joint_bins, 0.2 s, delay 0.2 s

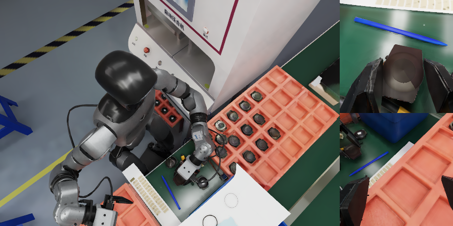R joints 20 -39 -71 -49 28 74 74, 170 -271 172, 74 35 -57, 42 -91 -2, 80. L joints -56 29 -52 5 -17 32 -53, 249 -72 30, -14 -74 -65, -98 17 1, 44. Camera 261 -167 890, -21 34 -92, 85 53 0

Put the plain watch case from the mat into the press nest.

128 128 128 128 128 128 128 255 158 151 159 82 108 151 152 122
